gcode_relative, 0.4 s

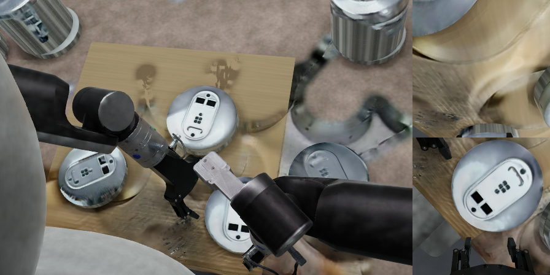R 201 -124 43, 6 8 -99, 75 -67 -1, 57. L 282 2 37, -18 -44 -88, 93 -38 0, 68. Camera 31 -196 869, 39 22 -89, 15 -97 -18

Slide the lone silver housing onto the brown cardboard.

T1 G91 G1 X23.4 Y68.0 Z0.2 A2.9 B-2.8 C11.9 S69.4
T2 G91 G1 X-4.0 Y89.5 Z4.6 A3.5 B-1.4 C12.6 S69.4
